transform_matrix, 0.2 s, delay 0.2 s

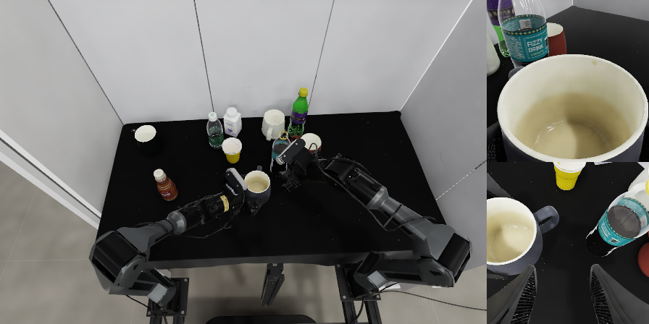R 270 -92 241, 51 38 -77, 68 -72 10, 40. L 266 0 141, 48 -79 -39, -85 -52 0, 91. Camera -145 48 965, 53 -1 -85, -7 -100 -3
right matrix: 0.518 0.683 0.515 0.270 0.575 -0.724 0.382 -0.092 0.633 0.098 -0.768 0.241; gripper: 0.040
left matrix: 0.205 -0.853 0.480 0.266 -0.334 -0.522 -0.785 0.000 0.920 0.001 -0.392 0.141; gripper: 0.091

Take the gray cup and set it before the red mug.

right matrix: 0.500 0.700 0.510 0.275 0.593 -0.706 0.387 -0.077 0.631 0.108 -0.768 0.239
left matrix: 0.177 -0.863 0.473 0.266 -0.308 -0.505 -0.806 -0.008 0.935 -0.003 -0.355 0.159; gripper: 0.051
